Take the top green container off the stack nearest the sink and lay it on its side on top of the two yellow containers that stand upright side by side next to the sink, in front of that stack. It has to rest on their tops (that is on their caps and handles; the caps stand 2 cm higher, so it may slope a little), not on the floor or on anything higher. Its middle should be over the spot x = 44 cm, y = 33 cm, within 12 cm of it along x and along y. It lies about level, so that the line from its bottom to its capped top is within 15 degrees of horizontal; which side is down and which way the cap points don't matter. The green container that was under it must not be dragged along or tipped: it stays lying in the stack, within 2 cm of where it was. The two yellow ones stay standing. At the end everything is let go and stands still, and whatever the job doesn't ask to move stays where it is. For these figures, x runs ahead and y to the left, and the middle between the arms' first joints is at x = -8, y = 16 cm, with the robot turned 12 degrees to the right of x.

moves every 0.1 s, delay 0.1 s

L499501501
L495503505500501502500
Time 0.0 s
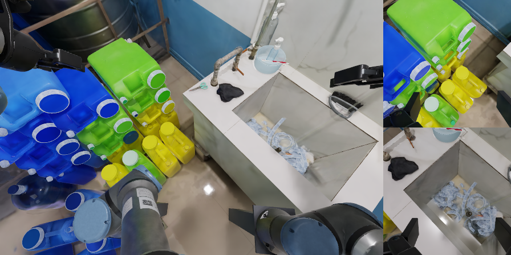C565 R599589317504589545600500491088 L415584334502587549600501495088

L490506511499502503500
L485510517499503505500
L481513523499504507500
L477516528499505509500
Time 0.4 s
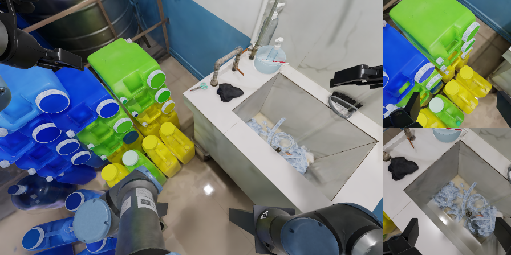C565 R599589317504589545600500491088 L412586338499587549600505492088

L475521534498506510500
L474525539498506511500
L475529543499507513500
L477533547499507514500
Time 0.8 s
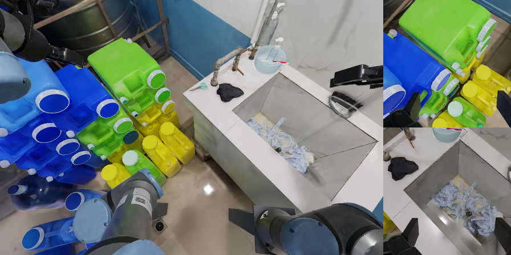C565 R599589317504589545600500491088 L403594351491587548597518485088

L479537550499508515500
L483541552499508515500
L487544552499508516500
L493548551499507516500
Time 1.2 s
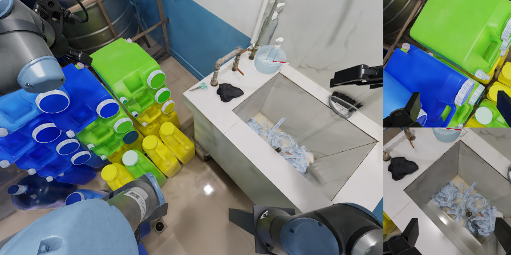C565 R599589317504589545600500491088 L396607369479585549590536475088

L498550550500507517500
L504552547500508517500
L509554543501508517500
L514555537501507516500
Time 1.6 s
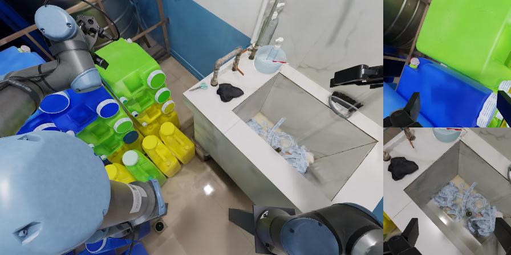C565 R599589317504589545600500491088 L395625387466579551578554468088

L519555531502506516500
L523554525502506516500
L527553518502505516500
L528551511502505515500
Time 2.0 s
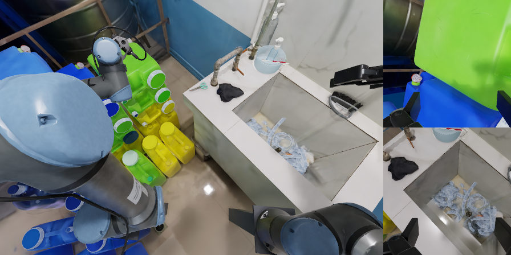C565 R599589317504589545600500491088 L402645399455569557562570464088

L530549504503504514500
L529546498503504513500
L529543492503503512500
L527539488503503511500
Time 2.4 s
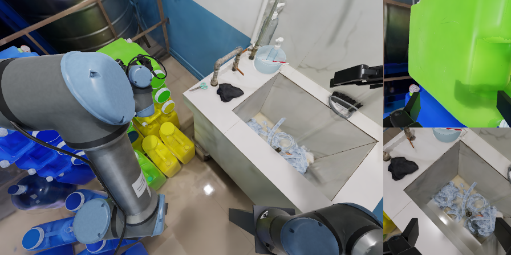C565 R599589317504589545600500491088 L413662400447558562547581464088

L525535484503502510500
L523531482503502509500
L520527481502502508500
L517523481502502507500
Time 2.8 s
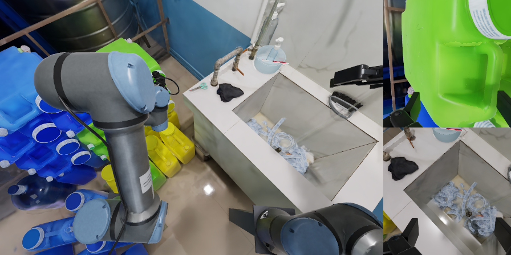C565 R599589317504589545600500491088 L422674394442549566535587466088

L514519482502501505500
L511515485502500504500
L508511489501500503500
L504507493
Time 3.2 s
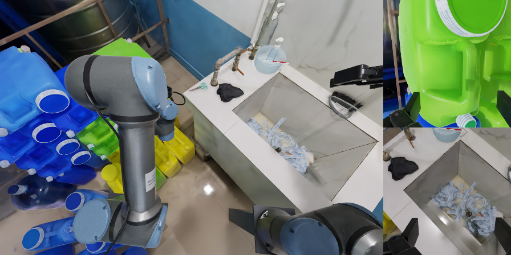C565 R599589317504589545600500491088 L427681388440543567529590468088

L502503497
hold
hold
hold
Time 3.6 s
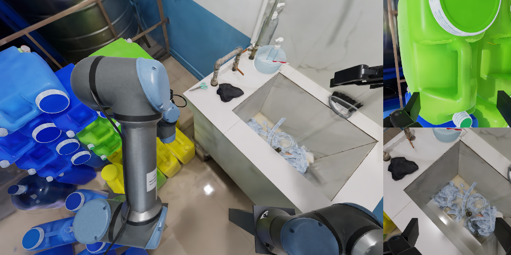C565 R599589317504589545600500491088 L428682387440542568528591468088

hold
L500505504502500502494
L500509508504500504494
L500512511506500506494
L500508507504500504500
L500508507504500504492
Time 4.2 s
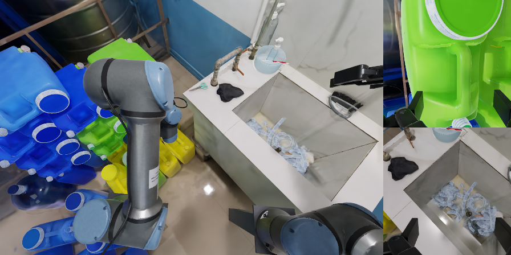C565 R599589317504589545600500491088 L428685389438536570524593473082

L499508509505500504492
L498511512506500506493
L498508508504500504500
L497507508504500504491
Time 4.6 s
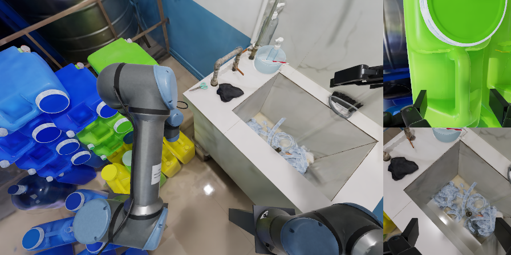C565 R599589317504589545600500491088 L427688393436528572519596479074

L496507509504500504491
L495509512506500505491
L496506508504500504500
L495505508504500503491
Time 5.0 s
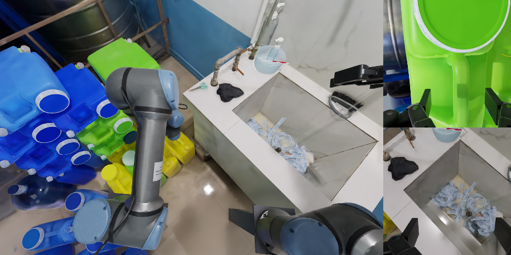C565 R599589317504589545600500491088 L426691396435521573514598484065

L494505509503499503491
L493506511504499504491
L494505509503500504500
L493504507502500503493
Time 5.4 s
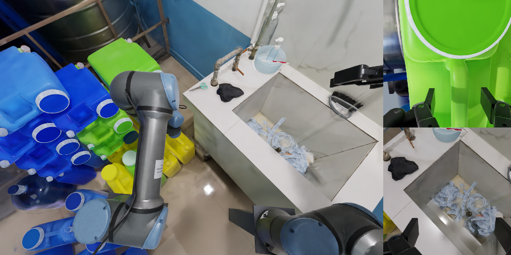C565 R599589317504589545600500491088 L425693400434514573509599489056

L494503507502500501493
L494502507502500501494
L495502507
L495502506
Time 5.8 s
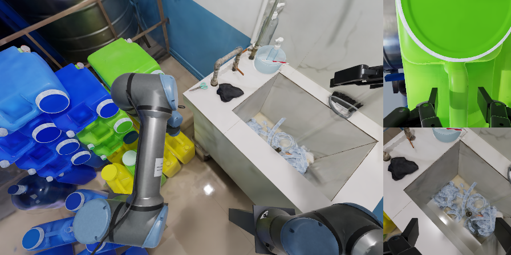C565 R599589317504589545600500491088 L423694402434511574507599492049

L496502506501500501500
L496501504
L497501504501500501495
L497501503500500500495
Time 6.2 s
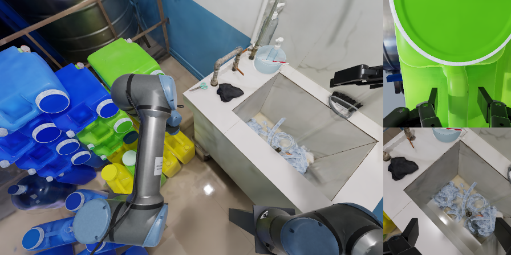C565 R599589317504589545600500491088 L421694404433510574506600493049

L497501504500500500495
L496501503
L497500503
L497500503
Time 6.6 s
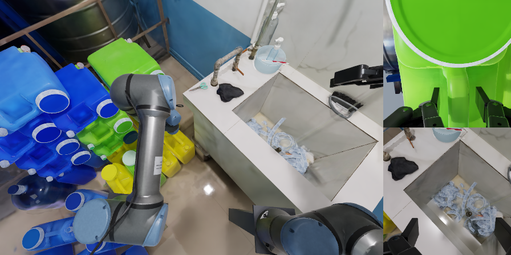C565 R599589317504589545600500491088 L420694405433510574506600493044

L498500503
L497500503
L498501502
L498501502501500501500
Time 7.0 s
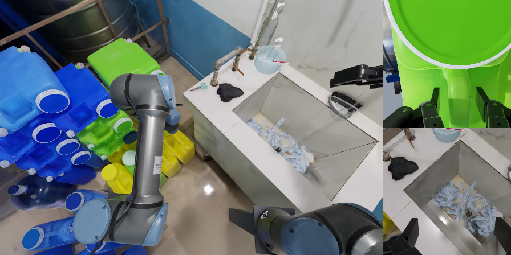C565 R599589317504589545600500491088 L420694406433510574506600493044

L498501502
L497500502
L497500502
L498500503
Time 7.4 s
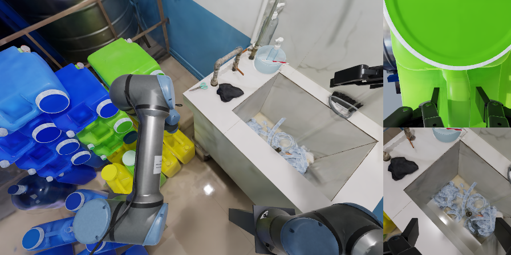C565 R599589317504589545600500491088 L419694407433508574505600494044

L498501503
L498501502
L498501501
hold
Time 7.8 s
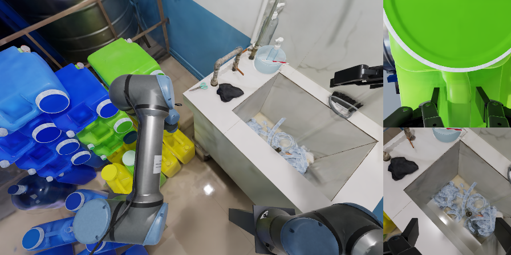C565 R599589317504589545600500491088 L418695408433508574505600494044

hold
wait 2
L500500500500500500460
L500500500500500500460
L500500500500500500460
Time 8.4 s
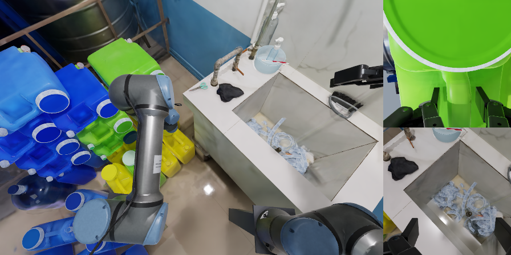C565 R599589317504589545600500491088 L418695408433508574505600494036

L500500500500500500471
L500500500500500500476
L500500500500500500476
L500500500500500500476
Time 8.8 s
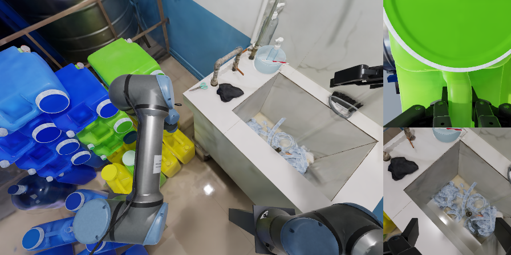C565 R599589317504589545600500491088 L418695408433508574505600494024

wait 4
L501490500
L503480499499500499490
L504461499496500497490
L504449498495500494490
L504442496491501490490
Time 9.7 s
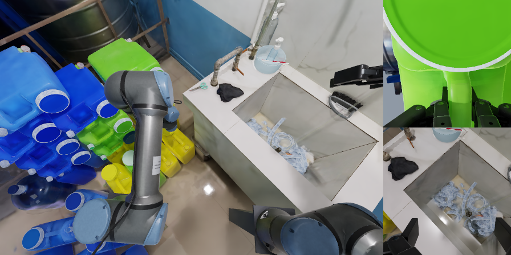C565 R599589317504589545600500491088 L419687407434512574508599490023

L506444495488501488490
L507447492485501486490
L508449491485500486490
L509451488486500486490
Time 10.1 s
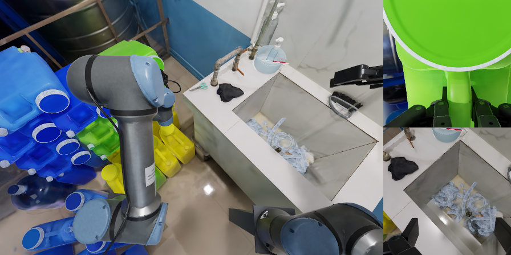C565 R599589317504589545600500491088 L421668405438534570522594473023

L511452487486500486490
L513454485486500486490
L514455484485500486490
L516458482485500486490
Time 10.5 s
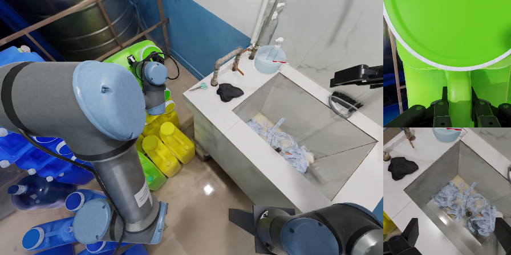C565 R599589317504589545600500491088 L425652400446558561537581456023

L518459480486500486490
L520458476486500486490
L521456473486500486490
L525454469486500487490
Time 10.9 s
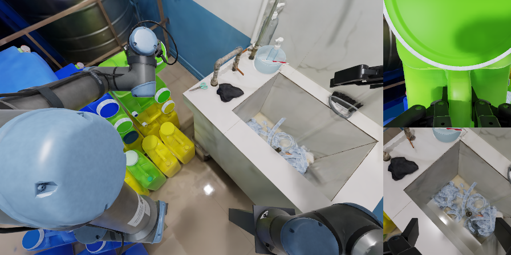C565 R599589317504589545600500491088 L432638392458578547550563441023

L528454466487500487490
L531457464488501488490
L532461463489501489490
L527470470492501493490
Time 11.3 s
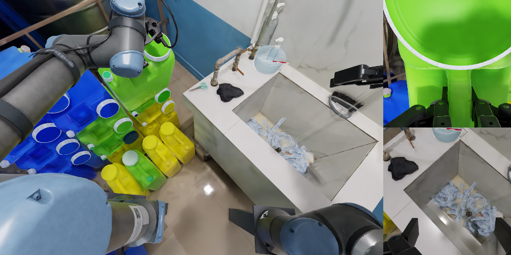C565 R599589317504589545600500491088 L442624379472591532558542431023

L521476477495500495490
L510487489
L504492495
L500497500
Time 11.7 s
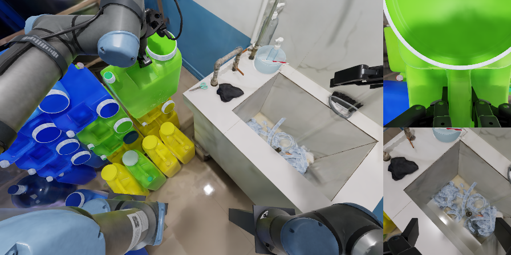C565 R599589317504589545600500491088 L449617372478594525560534428023

L500497500
L500497500
L500497500
L500498500
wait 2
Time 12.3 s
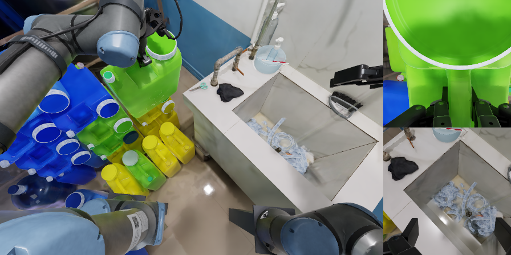C565 R599589317504589545600500491088 L448616372478594526560534428023

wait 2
L499505494
L498520476499499499490
L496539453
L495554435498499498490
L495558429498499498490
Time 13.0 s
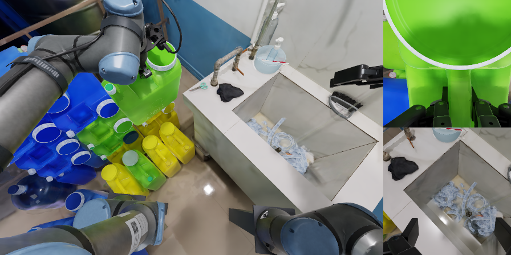C565 R599589317504589545600500491088 L448625361478594525561533428023

L496554435497499498490
L498538455
L499518480
L500504496
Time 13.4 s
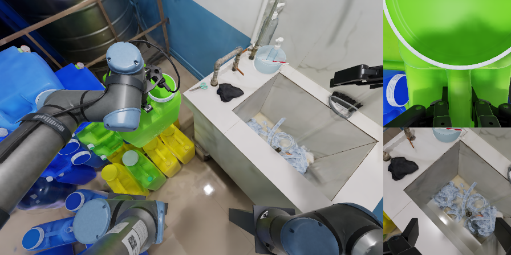C565 R599589317504589545600500491088 L446642340480595522563530428023

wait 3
L500502501
L502510504
L504521509
L507534512501500501490
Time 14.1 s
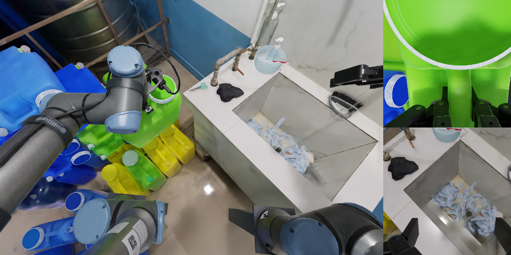C565 R599589317504589545600500491088 L446645340480595523563530428023

L508544513
L511552511502500502490
L512558508502500503490
L513561504502500503490
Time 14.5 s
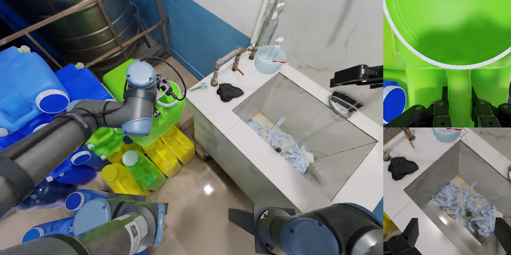C565 R599589317504589545600500491088 L450661345479595525562533429023

L513563499502500503490
L513563493502500502490
L512561488502500503490
L510556483502500503490
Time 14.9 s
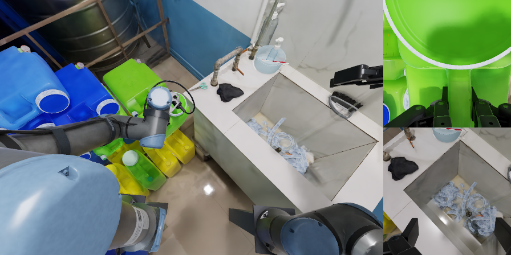C565 R599589317504589545600500491088 L455683345475593528561537430023

L508550480502500503490
L506543478503500502490
L504536479
L503527480502500501490
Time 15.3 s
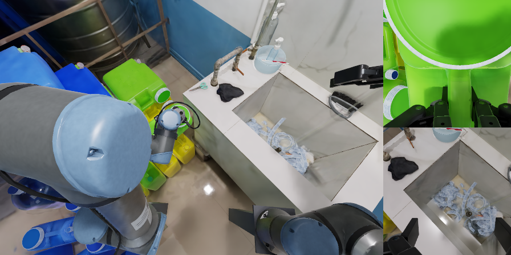C565 R599589317504589545600500491088 L457701338473591531560541431023

L502520484
L501512489
L500505495
L500501498
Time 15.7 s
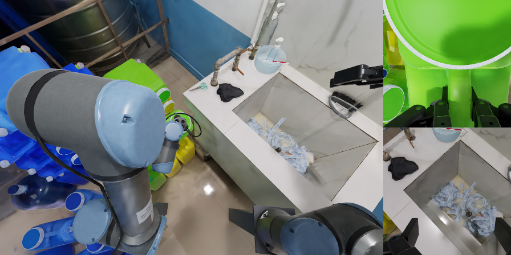C565 R599589317504589545600500491088 L458707333472591532560542432023

hold
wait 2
L500506500503500504490
L500512500506500506490
L501516501508501508490
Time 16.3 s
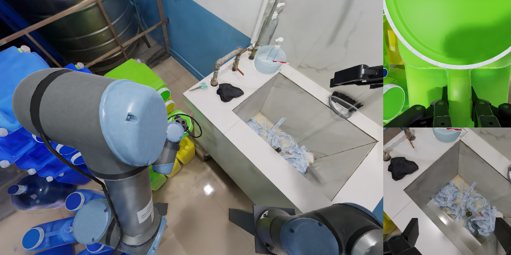C565 R599589317504589545600500491088 L458709333470589534559545433023

L500514501506501506490
L501514500506500506490
L500515500507500506490
L501516500508500507490
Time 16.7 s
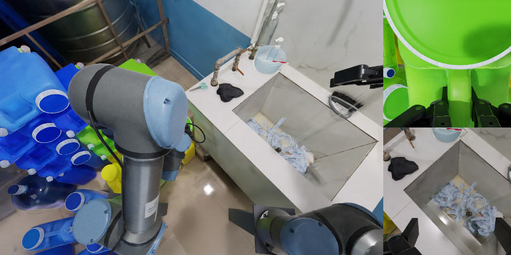C565 R599589317504589545600500491088 L459714333463583541555555437023

L500515500507500506490
L502514498506500506490
L504513495506500505490
L506513493506500505490
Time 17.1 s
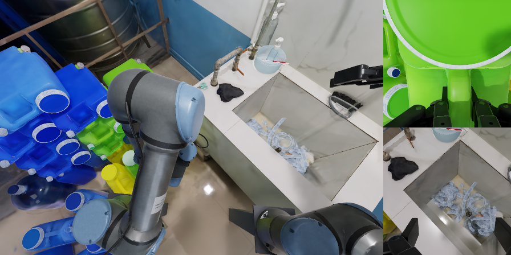C565 R599589317504589545600500491088 L459719333457576549550565442023

L506513493506500505490
L504511495504500504490
L504510494504500504490
L505510493504500504490
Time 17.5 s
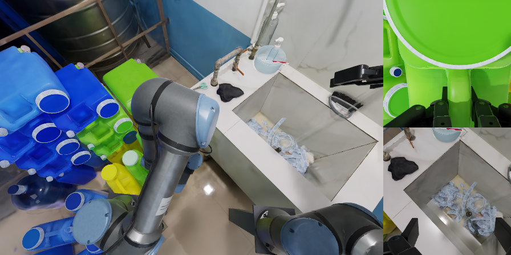C565 R599589317504589545600500491088 L461724331453570553546571447023

L507511491505500505490
L507511492505500505490
L505510493504500504490
L505511493504500504490
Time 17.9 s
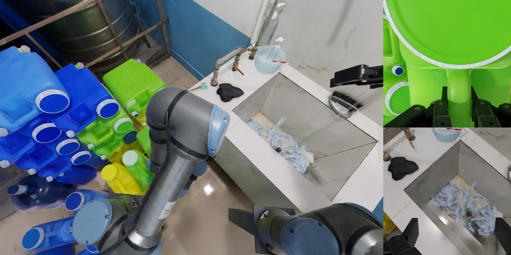C565 R599589317504589545600500491088 L464727328450564558542576451024

L505512493504500504490
L506514492504500504490
L505513492504500504490
L505512492504500504490
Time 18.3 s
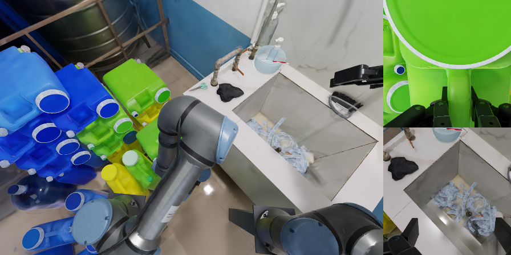C565 R599589317504589545600500491088 L466732326447559561539581456024

L505512493504500504490
L504513493504500504490
L504514493504500504490
L504515493504500505490
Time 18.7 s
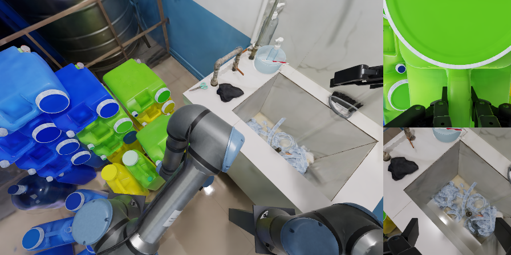C565 R599589317504589545600500491088 L468736323444553564535585460024

L504513494503500504490
L503513495503500504490
L503514495503500503490
L503516495504500504490
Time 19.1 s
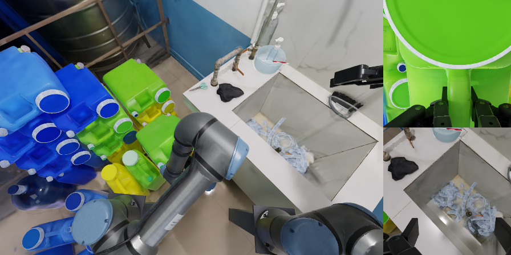C565 R599589317504589545600500491088 L469740322442547566531588465024

L503516494504500504490
L502514495503500504490
L502514495502500503490
L502515496502500503490
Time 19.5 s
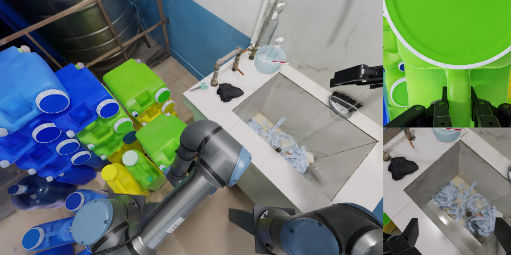C565 R599589317504589545600500491088 L471746320440541569527591469023

L502517495503500503490
L502517496503500503490
L501515496502500503490
L501515496
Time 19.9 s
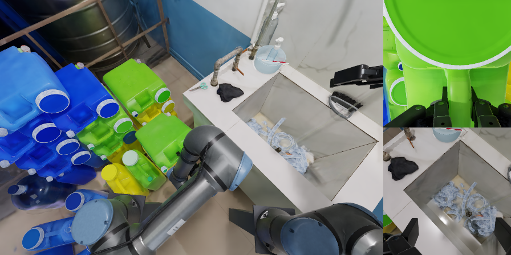C565 R599589317504589545600500491088 L472751319439536570524593473023

L501516496501500502490
L501517496502500502490
L501517497
L501515497
